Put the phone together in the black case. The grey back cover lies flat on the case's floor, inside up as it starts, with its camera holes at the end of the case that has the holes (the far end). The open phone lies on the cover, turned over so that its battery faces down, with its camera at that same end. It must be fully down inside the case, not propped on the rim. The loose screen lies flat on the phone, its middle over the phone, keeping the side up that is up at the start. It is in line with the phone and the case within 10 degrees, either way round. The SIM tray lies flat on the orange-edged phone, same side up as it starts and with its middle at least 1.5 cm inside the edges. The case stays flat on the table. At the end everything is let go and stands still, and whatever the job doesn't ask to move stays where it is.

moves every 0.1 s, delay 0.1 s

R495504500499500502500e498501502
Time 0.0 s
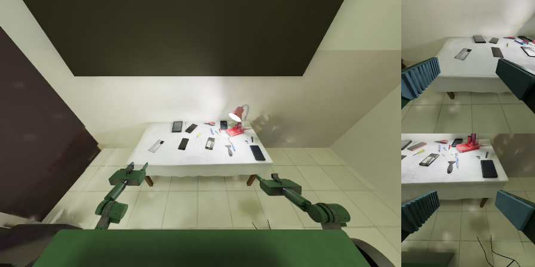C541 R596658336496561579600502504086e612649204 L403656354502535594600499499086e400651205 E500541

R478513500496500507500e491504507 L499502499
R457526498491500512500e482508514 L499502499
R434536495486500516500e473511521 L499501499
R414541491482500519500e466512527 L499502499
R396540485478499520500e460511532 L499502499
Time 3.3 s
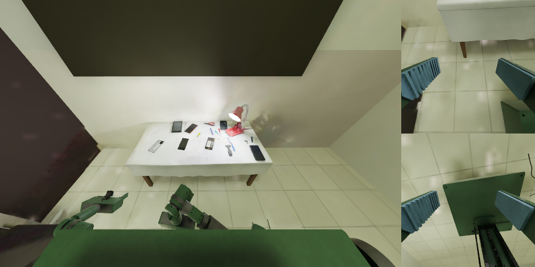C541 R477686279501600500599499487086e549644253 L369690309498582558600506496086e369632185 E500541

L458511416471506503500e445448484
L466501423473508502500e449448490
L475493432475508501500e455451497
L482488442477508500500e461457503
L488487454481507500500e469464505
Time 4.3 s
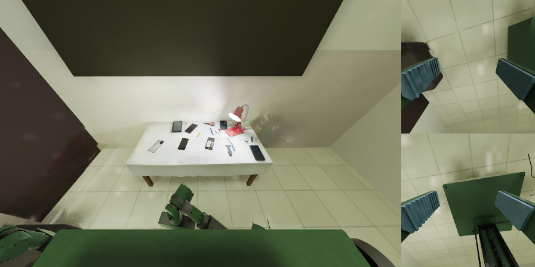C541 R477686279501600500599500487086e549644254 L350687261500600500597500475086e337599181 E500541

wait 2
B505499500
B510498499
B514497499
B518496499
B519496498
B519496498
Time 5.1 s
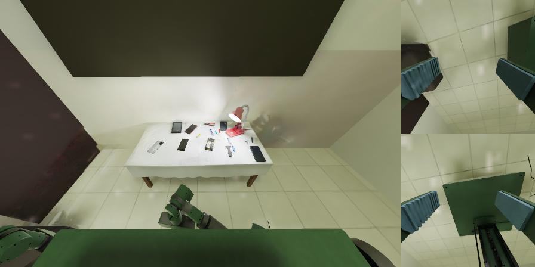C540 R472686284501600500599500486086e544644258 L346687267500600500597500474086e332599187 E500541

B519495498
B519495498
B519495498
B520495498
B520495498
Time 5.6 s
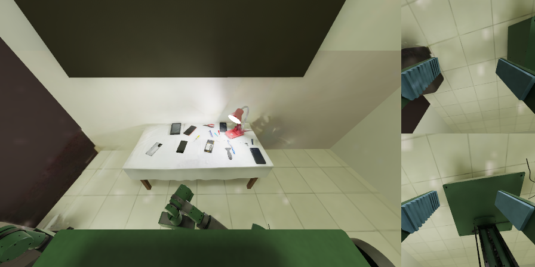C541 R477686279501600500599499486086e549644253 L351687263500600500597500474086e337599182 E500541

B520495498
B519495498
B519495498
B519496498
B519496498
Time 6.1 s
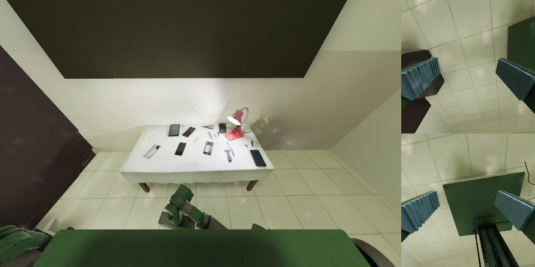C541 R478687279501600500599500488086e550645254 L352688260500600500597500476086e339600180 E500541

B519496498
B519495498
B519495498
B519495498
B520495498
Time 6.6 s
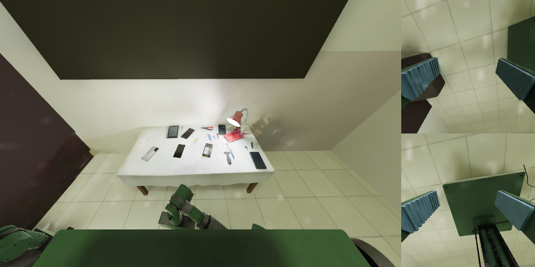C541 R473687279501600500599500487086e545644253 L346687261500600500597500475086e333599181 E500541

B520495498
B520495498
B519495498
B519495498
B519495498
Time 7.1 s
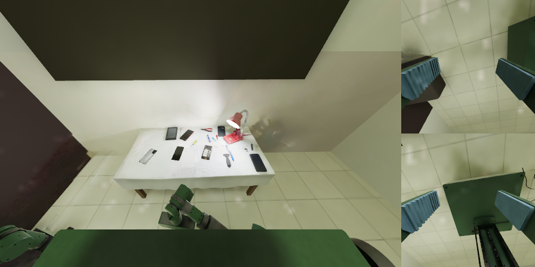C541 R475687282501600500599500486086e547645255 L348687265500600500597500474086e335600185 E500541

B519496498
B519496497
B519496497
B520495498
B520495498
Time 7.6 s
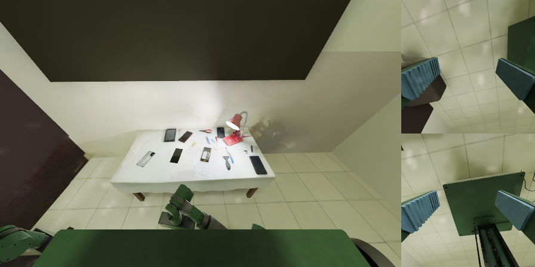C541 R477688281501600500599500487086e550645255 L351688262500600500597500475086e338600182 E500541

B520495498
B519495498
B519495498
B519495498
B519495498
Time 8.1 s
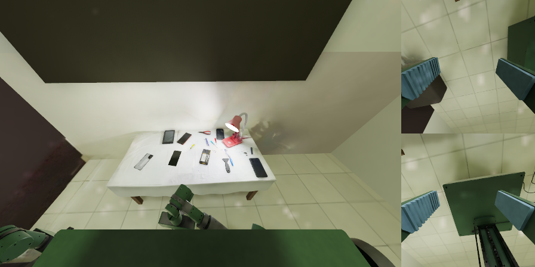C541 R477687280501600500599500485086e548645253 L350688264500600500596500473086e335600184 E500541

B519495498
B519495498
B519496498
B520496498
B520496498
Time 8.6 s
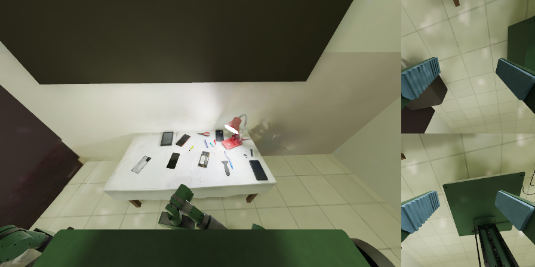C541 R474686280501600500599500485086e546644253 L347687264500600500596500473086e333599184 E500541

B520495498
B520495498
B519495498
B519495498
B519495497
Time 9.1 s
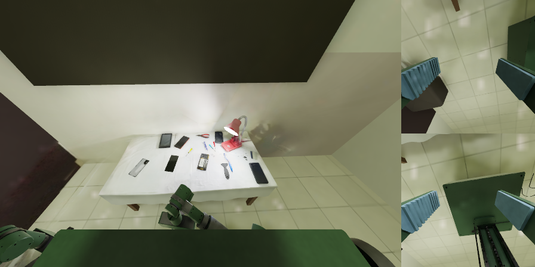C541 R477685280501600500599499488086e549643255 L350686261500600500597500476086e338598180 E500541

B519495498
B519495498
B519495498
B519495498
B520496497
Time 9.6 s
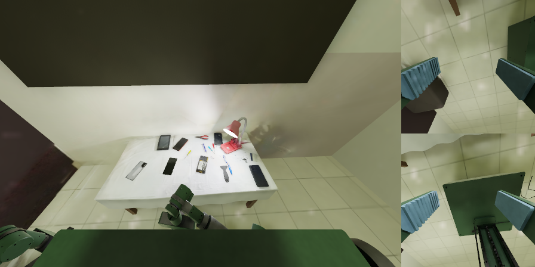C541 R477688279501600500599499488086e550646254 L351688259500600500597500477086e339601178 E500541

B520496497
B520496498
B520495498
B519495498
B519495498
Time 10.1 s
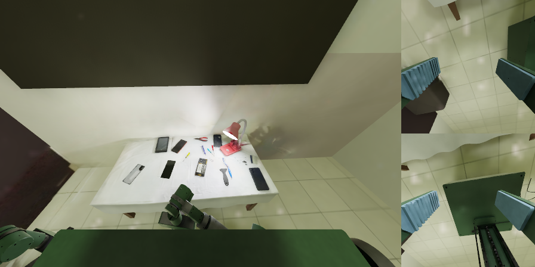C541 R471686279501600500599499486086e543644253 L345686262500600500597500475086e331599181 E500541

B519495498
B519495498
B519495498
B519495498
B519496498
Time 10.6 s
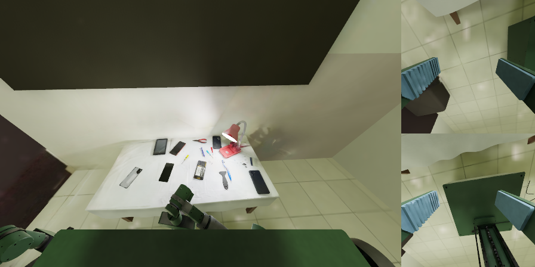C541 R476687282501600500599500487086e548645256 L350688264500600500597500475086e337600184 E500541

B519496498
B520496498
B520495498
B520495498
B519495498
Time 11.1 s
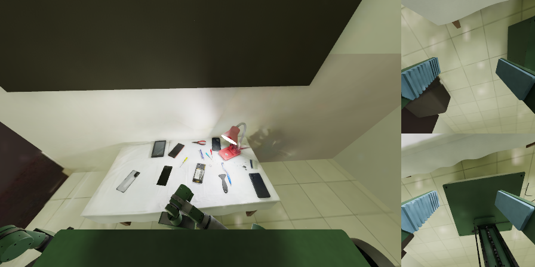C541 R480687277501600500599500486086e552645251 L354687260500600500597500475086e340600180 E500541

B519495497
B519495497
B519495498
B519495498
B519496498
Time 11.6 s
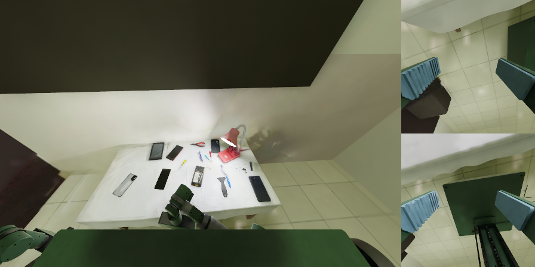C541 R478688280501600500599500487086e550646255 L352689262500600500597500476086e339601182 E500541

B520496498
B520496498
B520495498
B519495498
B519495498
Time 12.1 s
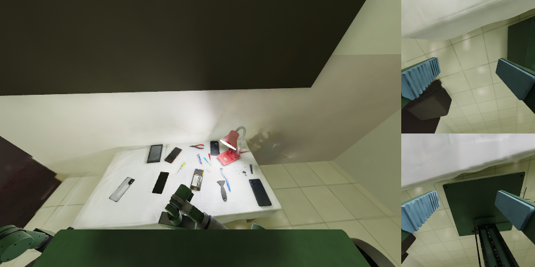C541 R477687281501600500599500485086e549645255 L350688265500600500597500474086e336600185 E500541

B519495498
B519495498
B520495498
B520495498
B520496498
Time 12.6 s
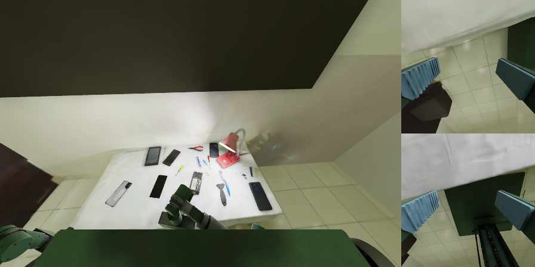C541 R471687282501600500599500486086e543645255 L345688265500600500597500474086e331600185 E500541

B519496498
B519496497
B519495497
B519495498
B519495498
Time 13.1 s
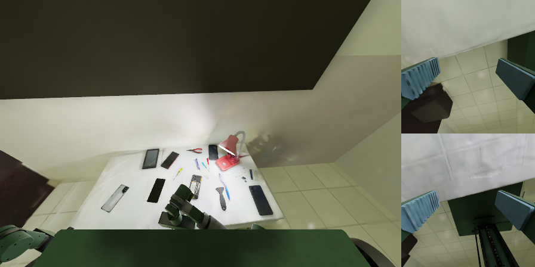C541 R477688282501600500599499486086e549646256 L351688265500600500597500475086e337601184 E500541

B519495498
B519495498
B520495498
B520495498
B520496498
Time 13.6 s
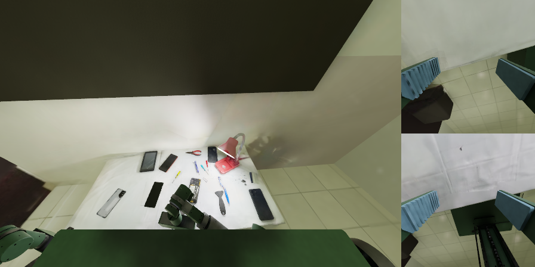C541 R478687279501600500599499486086e550645253 L352687262500600500597500474086e338600182 E500541

B520496498
B519496498
B519495498
B519495498
B519495498
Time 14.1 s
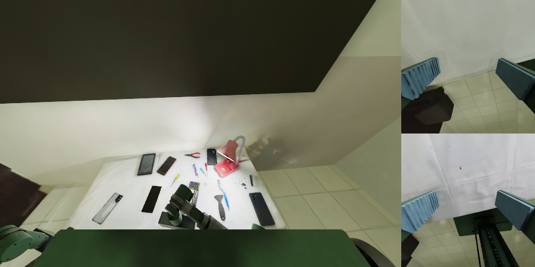C542 R474692279501600500599499486086e546649253 L348692262500600500597500474086e334604182 E500541

B519495497
B520495497
B520495498
B520496498
B520496498
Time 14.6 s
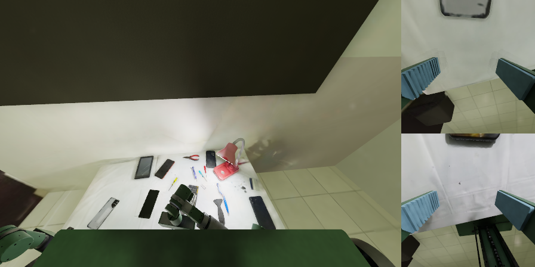C541 R476687277501600500599499486086e548644251 L350687260500600500597500474086e336599180 E500541

B519496498
B519495498
B519495498
B519495498
B519495498
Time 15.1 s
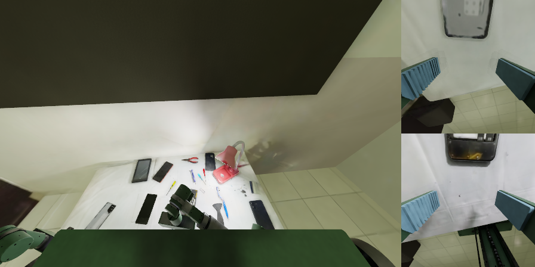C542 R476687279501600500599499486086e548645253 L350688262500600500597500475086e336600182 E500541

B519495498
B519495498
B520496498
B520496498
B520496498
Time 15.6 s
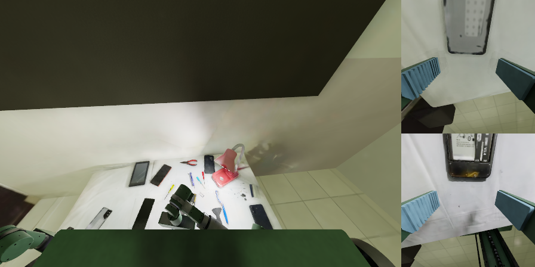C541 R477689281501600500599499486086e549647255 L350690264500600500597500474086e336602184 E500541

B520495497
B519495498
B519495498
B519495498
B519495498
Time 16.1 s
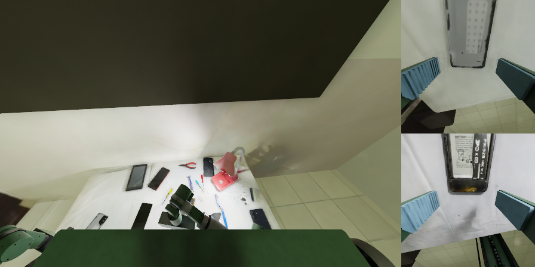C541 R474687281501600500599499485086e545645254 L347687265500600500596500474086e333600185 E500541

B519495497
B520496497
B520496498
B520496498
B520495498
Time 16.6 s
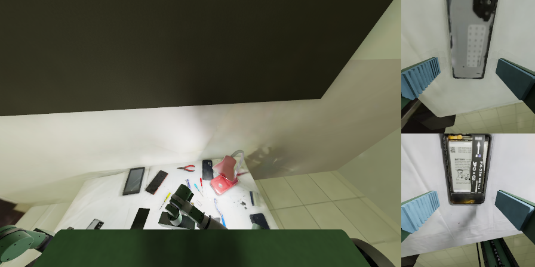C541 R478687280501600500599500486086e550645254 L351688263500600500597500474086e338600183 E500541

B519495498
B519495498
B519495498
B519496498
B520496498
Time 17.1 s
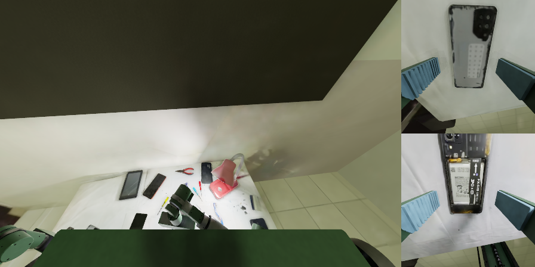C541 R478687282501600500599500486086e550645256 L352687265500600500597500474086e338600185 E500541

B520496498
B520495498
B519495498
B519495498
B514496498
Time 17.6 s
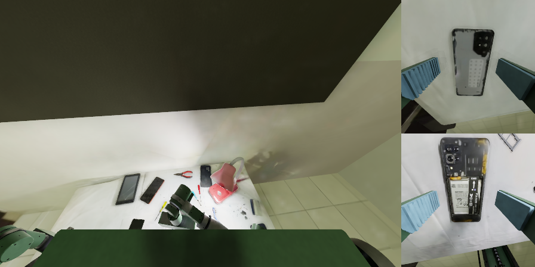C541 R470686280501600500599500486086e542643253 L344686263500600500597500474086e330598182 E500541

B510497499
B505498499
hold
hold
hold
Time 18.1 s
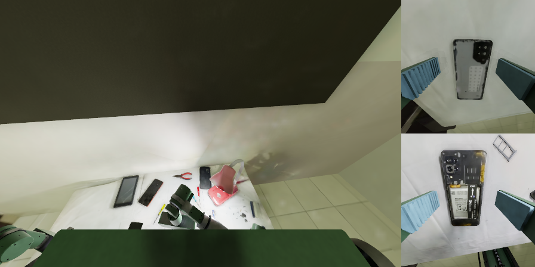C542 R477690275501600500599500485086e549648248 L351691259500600500596500474086e336603179 E500541

hold
R499503497 L501504498
R498505495 L501507496
R498505495 L501507496
R499505494 L500506497
R499505494 L500505497
R499504495 L501505497500501500500
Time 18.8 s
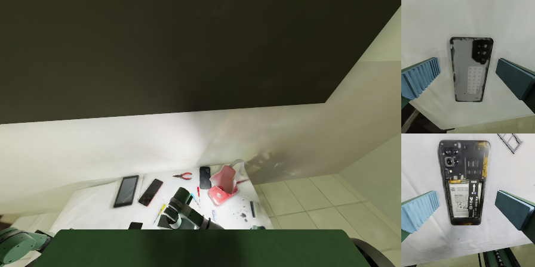C542 R476692272500600500599500486086e549648246 L351693258500600500596500474086e337603178 E500541

R499503496 L501504498
R499503497 L500504498
R499503497 L500504498
R499503497 L500504498
R499503497 L500503498
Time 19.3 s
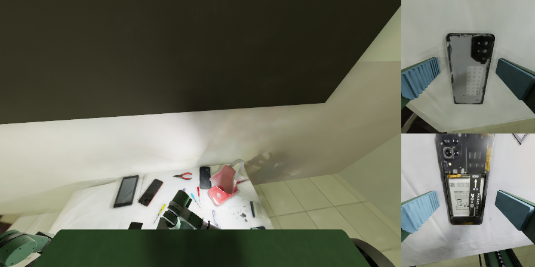C542 R476693270500600500599500486086e549649245 L351695257500600500596500473086e338604177 E500541

R499503497 L501503498
R499503496 L501504498
R499503496 L500504498
R500503497 L500503498
R500502497 L500503498
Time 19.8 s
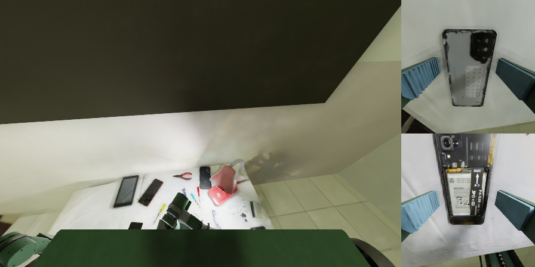C542 R475695268500600500599500486086e549649244 L351697256500600500596500473086e339604176 E500541

R499503497 L500504498
R499503497 L500504498
R500502498 L500502499
L500501499
hold
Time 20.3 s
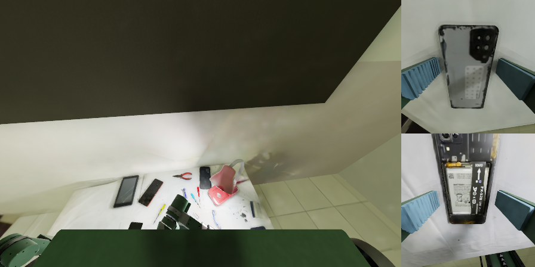C542 R475696267500600500599500486086e549649243 L351698255500600500596500473086e339604176 E500541

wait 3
R500505500 L501501500
R501511500 L501502500
R501509499 L500502500
R501505499
R500502500500501500474 L500500500500501500479
R500500500500501500474 L500500500500501500479
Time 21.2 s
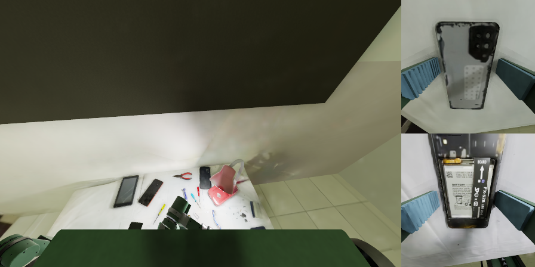C542 R474699267500600500599500485073e550649242 L351699255500600500596500472074e340605176 E500541

R500500500500500501488 L500501500500500500491
R500500500500500500488 L500501500500500500495
R500500500500500500488 L500500500500500500495
L500500500500500500495
R500496500 L500496500500500500505
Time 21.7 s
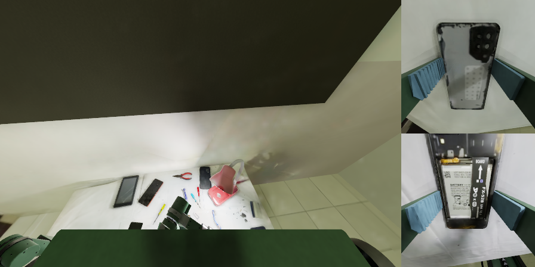C542 R474699267500600501599500485073e551650242 L351699255500600500596500472071e340604176 E500541

R500491500 L500492500
R504490500501500506490 L503491503
R508491500502500512490 L506491506
R512493499502500513490 L508493508
R512492499502500513490 L509494509
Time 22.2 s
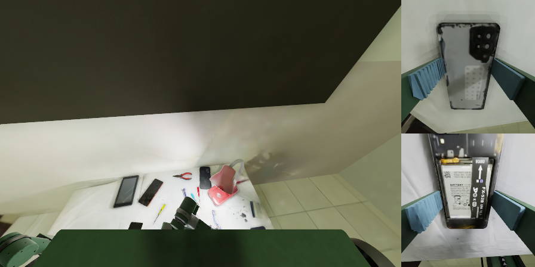C542 R477694267486599503598514485073e559654239 L353696256500600500596500473071e339605177 E500541

R511492499502501514490 L509495509
R511492499502501514490e535511479 L508496509
R511492498502500513490e535509478 L509497509
R511492498502500513490 L510498510
R511492499502501514490 L510498510
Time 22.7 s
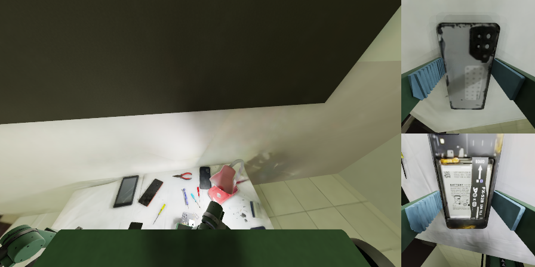C542 R482690266462592507591539485073e578659230 L358694261500600500596500473071e337608182 E500541

R512492499502501514490 L509498510
R512491498503500514490 L509499510
R511491499503500513490 L509499510
R511492499502501513490 L509498510
R511491499502501514490 L510498511
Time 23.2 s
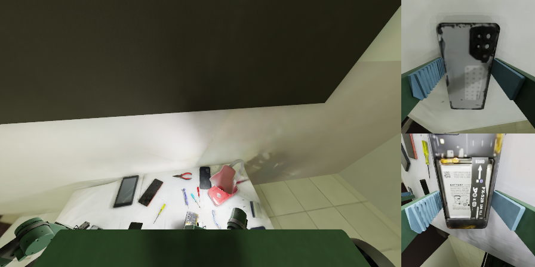C542 R487685266440579512578561487073e599660221 L363693265500600500596500473071e336612188 E500541

R512491498502500514490 L510498511
R512492498502500513490 L509498510
R512492499503501513490 L509498510
R512491499503501514490 L509498510
R512491498502500514490 L509497510
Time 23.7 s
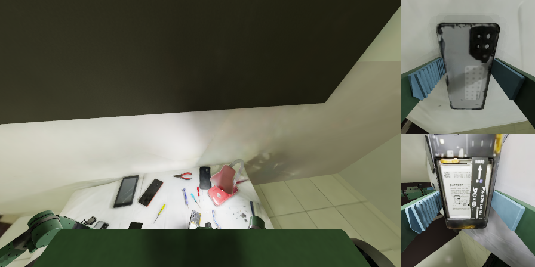C542 R493680266422560517559580490073e620656215 L369692270500600500596500473071e335616195 E500541

R512491499502500513490 L509497509
R512491499502500513490 L509495509
R512492499502501513490 L508494509
R508496500501501508490 L505496506
R508495500501500508490 L505495506e503507506
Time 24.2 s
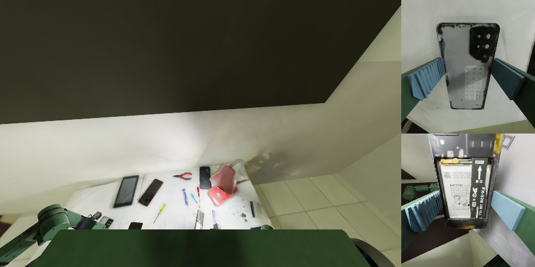C542 R498677265411542519541591492073e638649216 L373691274500600500596500473071e334620201 E500541

R509491500502500512490 L507494507e503509509
R512492500502501513490e535482544 L509493508
R512492501502501513490e523496516 L508492509
R513492502501501513490 L508492509
R513488499500501516490 L508495509
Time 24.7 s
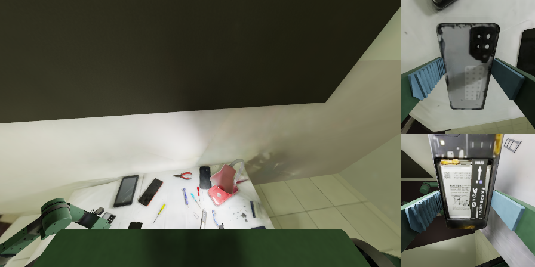C541 R504670270405523519523597499073e650641226 L377683281500600500596500473071e336621211 E500541

R515483499501502519490e471500415 L508493509
R515484499501503519490e472498436 L508492509
R508493498499501510490 L505496505
R501498499 L501499502
hold
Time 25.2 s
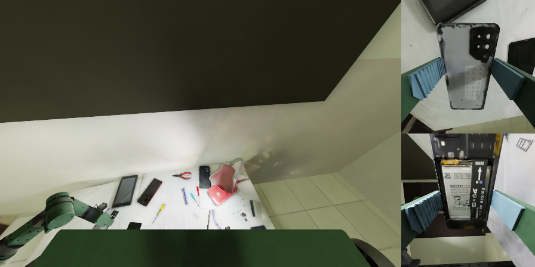C541 R508664268402502521502600499073e642641203 L380680285500600500596500473071e336623218 E500541

hold
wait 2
L513500507
L525501515500499500500
L530500520501498499500
L531499520501498499500
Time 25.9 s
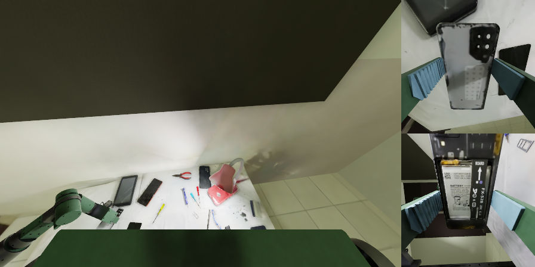C541 R508664268402502520502600500073e642641203 L388679288500600500597500474071e340629226 E500541

L530500519
L530500519500498500500
L530499519
L531499520501498500500
L531500519
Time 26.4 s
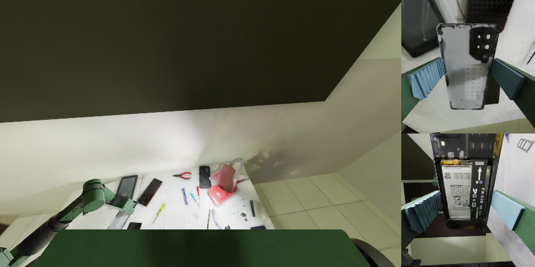C541 R508664268402502520502600500073e642641203 L402679297500600500597500477071e351639241 E500541

L531500519500498500500e521509533
L530500519e518506534
L529499519501499500500
L530499519501498500500
L531500519500498499500
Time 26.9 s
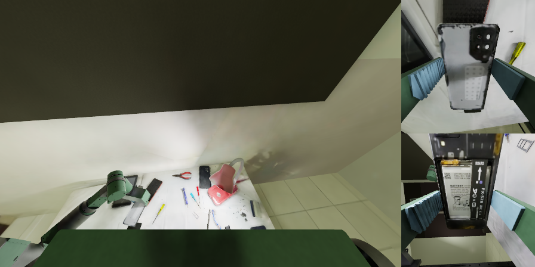C541 R508664268402502520502600500073e642641203 L418680306500600500598500481071e364645257 E500541

L531500518500498499500e519500531
L530500518e516497532
L529499519501499500500
L531499518500498500500
L531500518500498500500
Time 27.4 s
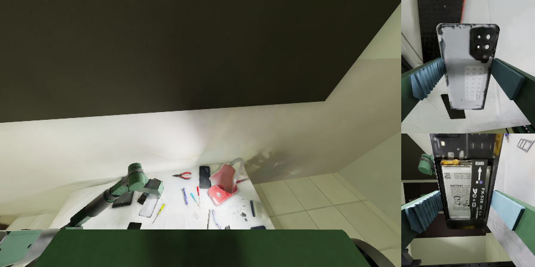C541 R508664268402502520502600500073e642641203 L434680315500600500599500484071e376646271 E500541

L531499519500498500500e521495526
L531499518500498500500e520494526
L530499518501498500500
L530500518
L530500518500498500500
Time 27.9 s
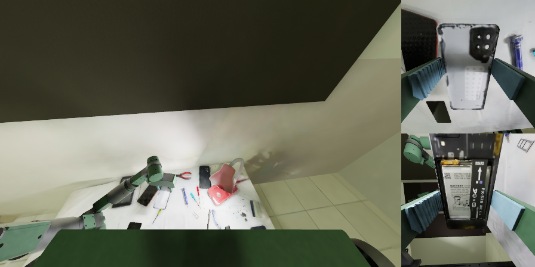C541 R508664268402502520502600500073e642641203 L451680325500600500599500488071e391644283 E500541

L531499518
L531499518500498499500
L531499518
L531500518500498500500
L531499518
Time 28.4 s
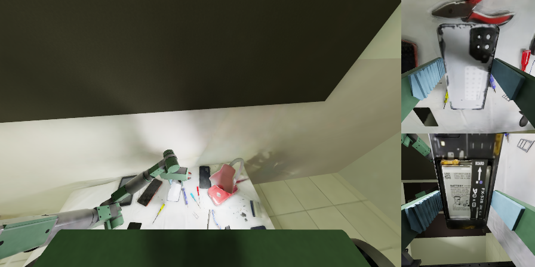C541 R508664268402502520502600500073e642641203 L467680334500600499600500492071e406641291 E500541

L530499518501498500500
L530499518
L531500517500498500500
L518499510e523496502
L516499509e520497500
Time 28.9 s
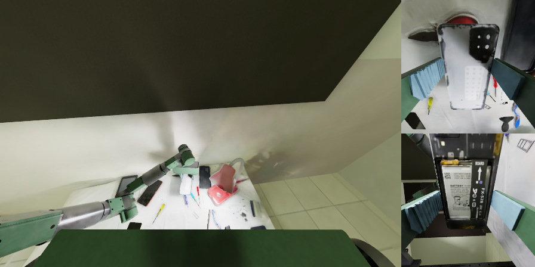C541 R508664268402502521502600500073e642641203 L481680343500600500600500495071e419636297 E500541

L519501510500499500500
L519500510
L511499507
L508499505500499500500
L509500506
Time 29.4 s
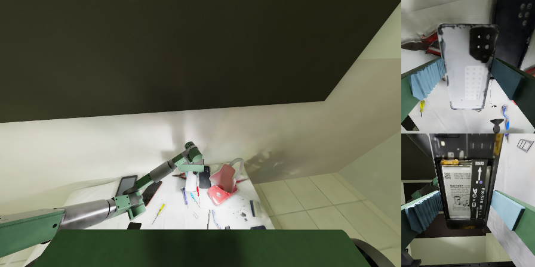C541 R508664268402502520501600500073e642641203 L488680346499600500600501497071e427634299 E500541

L510500506
L508500504
L506500503
L505500503
L505500503500499500500
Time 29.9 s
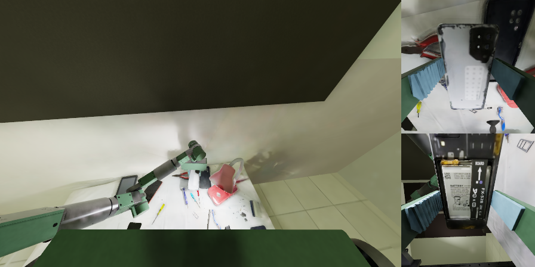C541 R508664268402502520501600500073e642641203 L492680349499600500600501497071e430631300 E500541

L505500503
L505500503
L503500502
hold
hold
